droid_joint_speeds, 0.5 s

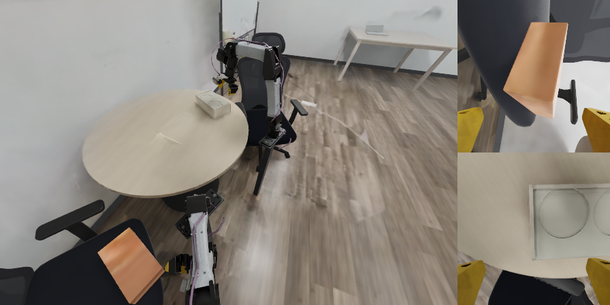R joints -2 106 104 -80 -13 -80, 374 -288 186, 14 21 -97, 97 -20 10, 93. L joints 140 192 48 67 76 -15, -4 525 -243, 59 78 -23, 13 19 97, 93. Camera -254 450 660, 42 -53 -74, -77 -64 2

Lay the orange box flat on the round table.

[0.00, 0.00, 0.00, 0.00, 0.00, 0.00, 0.00, -0.02, 0.09, 0.11, 0.00, 0.00, -0.01, 0.00]
